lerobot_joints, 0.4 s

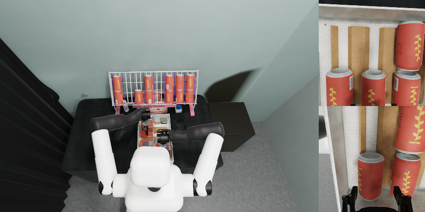R joints 98 27 -115 -116 76 65 9, 283 -45 104, 2 -1 -100, 100 8 2, 72. L joints -108 16 128 -83 -62 44 -41, 447 79 108, 1 -2 -100, -100 -6 -1, 72. Camera -101 -23 1324, 54 0 -84, 1 -100 0
{"right_j1.pos": 98.3, "right_j2.pos": 27.5, "right_j3.pos": -115.3, "right_j4.pos": -115.5, "right_j5.pos": 75.5, "right_j6.pos": 65.4, "right_j7.pos": 8.6, "right_grip.pos": 99, "left_j1.pos": -107.5, "left_j2.pos": 16.3, "left_j3.pos": 127.8, "left_j4.pos": -83.0, "left_j5.pos": -61.7, "left_j6.pos": 44.0, "left_j7.pos": -40.9, "left_grip.pos": 99}

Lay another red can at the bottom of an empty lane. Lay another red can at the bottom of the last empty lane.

{"right_j1.pos": 100.9, "right_j2.pos": 26.4, "right_j3.pos": -119.0, "right_j4.pos": -116.5, "right_j5.pos": 81.8, "right_j6.pos": 62.0, "right_j7.pos": 4.0, "right_grip.pos": 100, "left_j1.pos": -106.0, "left_j2.pos": 16.1, "left_j3.pos": 127.0, "left_j4.pos": -82.5, "left_j5.pos": -60.1, "left_j6.pos": 45.1, "left_j7.pos": -41.8, "left_grip.pos": 100}
